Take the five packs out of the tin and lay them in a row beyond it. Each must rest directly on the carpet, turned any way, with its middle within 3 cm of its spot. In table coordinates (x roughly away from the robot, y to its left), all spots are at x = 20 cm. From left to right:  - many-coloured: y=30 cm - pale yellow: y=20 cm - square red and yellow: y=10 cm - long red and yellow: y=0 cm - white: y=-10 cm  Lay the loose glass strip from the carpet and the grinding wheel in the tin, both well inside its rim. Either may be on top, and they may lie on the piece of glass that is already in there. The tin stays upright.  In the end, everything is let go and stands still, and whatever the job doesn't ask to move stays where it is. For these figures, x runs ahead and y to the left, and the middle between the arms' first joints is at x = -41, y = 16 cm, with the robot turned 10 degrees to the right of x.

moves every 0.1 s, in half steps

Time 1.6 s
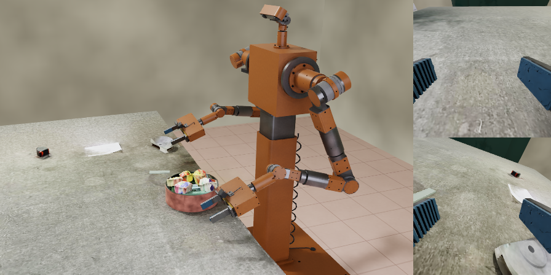C520 R452692783411533468458473587089e583676850 L499693595412537469467500594088e635688641

L497502501e496502501
R499494497 L490500505501500496500e482506502
R499494497 L480506514505500491500e465510503
R499496497 L469504523506500489500e450512504
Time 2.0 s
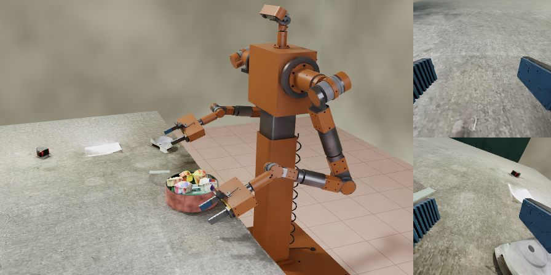C520 R452692783411534468458473587089e583676850 L497696597415543471467499595088e631689641

L461506531507500487500e437514505
L458504540507502486500e426514506
L457500549507504481500e415512506
L457492557507506479500e406508507
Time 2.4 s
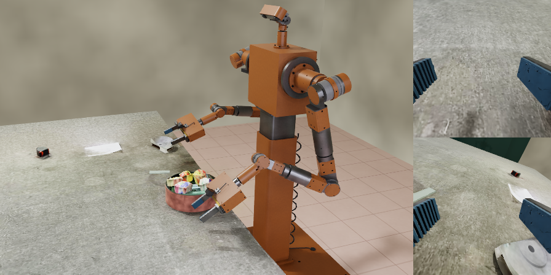C520 R452692783411533468458473587089e583676850 L490699607421557476469498595088e617691642

L457484561507508479500e402504508
L460478564505510480500e400498507
L467472565503510480500e402494508
L475466565501512479500e401488510
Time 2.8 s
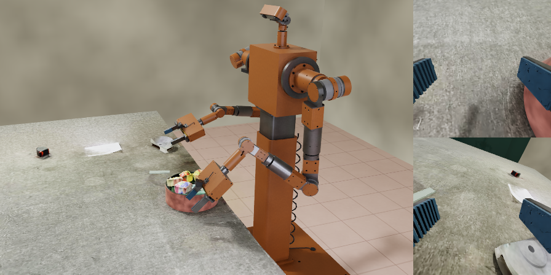C520 R452692783411533468458473587089e583676850 L484697621432571483476500597088e597691644

L481458561498512480500e404484508
L487456555498512482500e413482507
L492456546497510484500e421480506
L497460537496508486500e434480506
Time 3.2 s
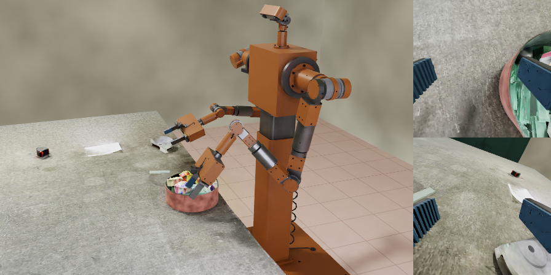C520 R452692783411533468458473587089e583676850 L483690632442580488484504599088e580688645

L500464530495508490500e447482507
L499470521496506492500e460486505
L499480510e476490502
L497488503e491496501
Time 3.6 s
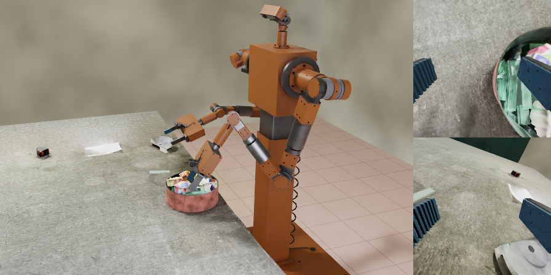C520 R452692783411533468458473587089e583676850 L483686636445583488488507599088e573685646

L498494499
L499496497
L499496497
L499494497
L498496499
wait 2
L497502503501502498500e496498501
L486508516502504494500e482492504
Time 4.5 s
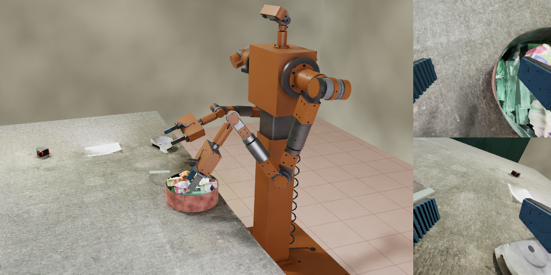C520 R452692783411533468458473587089e583676850 L483686637446583489489507599088e571684647

L471514534502504488500e465484509
L460518552504506482500e447474513
L454518564505508479500e436466518
L454518571504510476500e428458523
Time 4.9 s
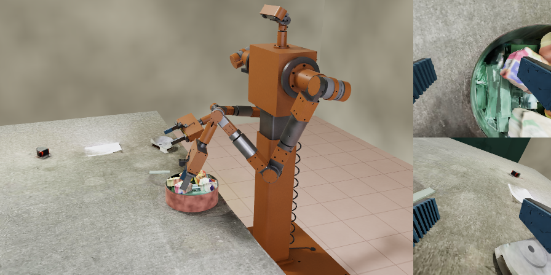C520 R452692783411533468458473587089e583676850 L475691649458591494495505600088e560679650

L456514576506512472500e425450526
L461510580504510470500e422442528
L470502579502510469500e425438526
L480496576502510471500e433436527
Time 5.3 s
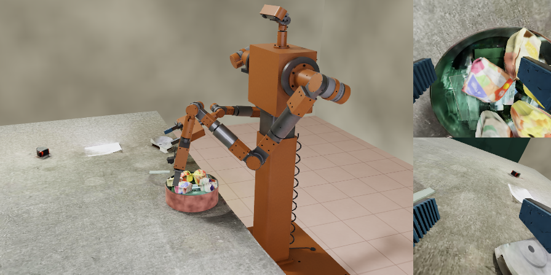C520 R452692783411533468458473587089e583676850 L468694665480598499504502600088e546667655

L487492567501510473500e442438526
L496490558500508475500e451442525
L500488547501506479500e460450522
L503488535499504485500e471462515
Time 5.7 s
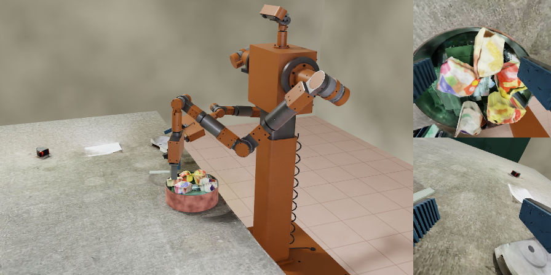C520 R452692783411533468458473587089e583676850 L468692676497600500509500600088e536657659

L502492520499502491500e482476509
L500496506e492490504
hold
hold
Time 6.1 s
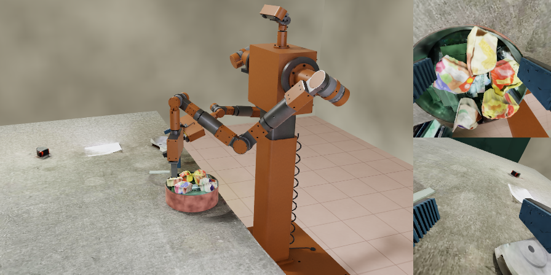C520 R452692783411533468458473587089e583676850 L468691678500600500510500600088e534655660

hold
hold
L497512503500502500460
L496524505500504500460
L497530503500502500468
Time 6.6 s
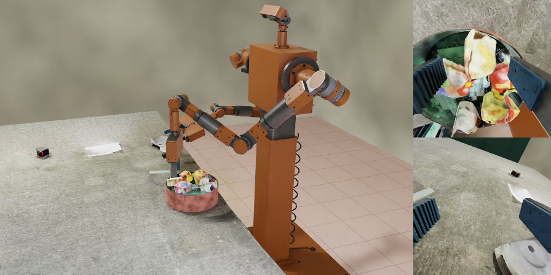C520 R452692783411533468458473587089e583676850 L467694679500600500511500599061e534655660

L499532502500500500481e499508472
L500528500501500498493e497508467
L500524494
L499518497
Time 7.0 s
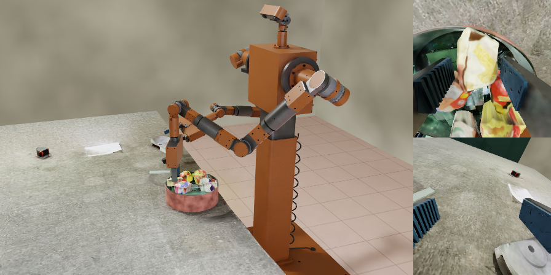C520 R452692783411533468458473587089e583676850 L467699679501600501511499599049e535656656

L500510500
L501508498e497502480
L500510500e496502475
L499512496
